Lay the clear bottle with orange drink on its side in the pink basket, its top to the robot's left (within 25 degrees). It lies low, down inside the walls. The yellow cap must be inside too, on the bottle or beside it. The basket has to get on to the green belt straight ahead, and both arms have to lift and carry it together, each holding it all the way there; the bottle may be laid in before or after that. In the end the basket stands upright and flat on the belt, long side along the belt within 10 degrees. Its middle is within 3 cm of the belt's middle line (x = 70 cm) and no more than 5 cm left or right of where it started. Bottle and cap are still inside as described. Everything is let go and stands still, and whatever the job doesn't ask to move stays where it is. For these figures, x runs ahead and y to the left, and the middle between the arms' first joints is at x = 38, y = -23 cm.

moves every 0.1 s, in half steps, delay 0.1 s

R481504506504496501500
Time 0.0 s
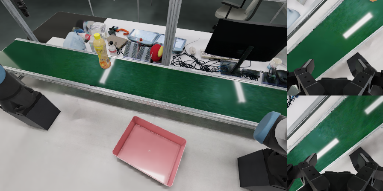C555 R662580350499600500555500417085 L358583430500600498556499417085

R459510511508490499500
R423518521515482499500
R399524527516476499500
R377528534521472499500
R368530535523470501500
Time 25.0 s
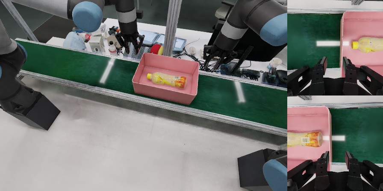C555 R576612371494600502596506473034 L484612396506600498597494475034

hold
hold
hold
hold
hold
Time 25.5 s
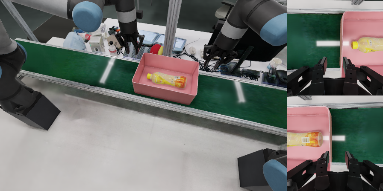C555 R576612371494600502596506473034 L484612396506600498597494475034

hold
hold
hold
hold
hold
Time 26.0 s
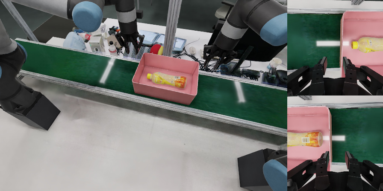C555 R576612371494600502596506473034 L484612396506600498597494475034

done
